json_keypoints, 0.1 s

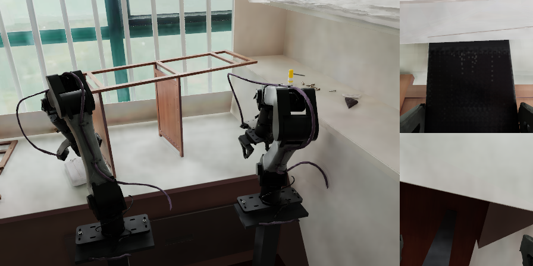R 170 -266 114, 22 5 -97, 21 -98 0, 89. L 390 303 69, 8 -42 -90, 96 26 -3, 72. Camera -728 187 728, 85 -23 -48, -26 -96 0
{"right": {"points": [143.2, -272.2, 230.6, 158.5, -212.8, 113.9, 181.6, -319.6, 113.7]}, "left": {"points": [379.9, 353.6, 176.9, 434.2, 314.7, 67.2, 345.8, 290.5, 70.3]}}

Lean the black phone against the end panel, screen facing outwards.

{"right": {"points": [143.3, -272.1, 230.6, 158.7, -212.6, 113.9, 181.8, -319.7, 113.8]}, "left": {"points": [382.0, 347.5, 183.3, 416.0, 316.1, 69.7, 367.1, 302.1, 70.4]}}
